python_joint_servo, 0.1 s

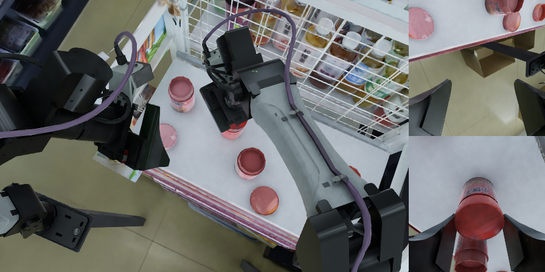R joints 40 127 106 -52 -3 -9, 358 -8 81, 19 23 -95, 76 -65 0, 59. L joints -31 64 55 -43 17 -34, 197 110 201, 34 -55 -76, -16 -83 53, 87. Camera 114 -30 732, 26 10 -96, 36 -93 0
right.servo_j([0.690, 2.215, 1.849, -0.902, -0.055, -0.158])
right.gripper.move(0.059)
left.servo_j([-0.540, 1.121, 0.952, -0.758, 0.299, -0.591])
left.gripper.move(0.087)

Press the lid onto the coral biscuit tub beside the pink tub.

right.servo_j([0.688, 2.271, 1.805, -0.898, -0.058, -0.154])
right.gripper.move(0.019)
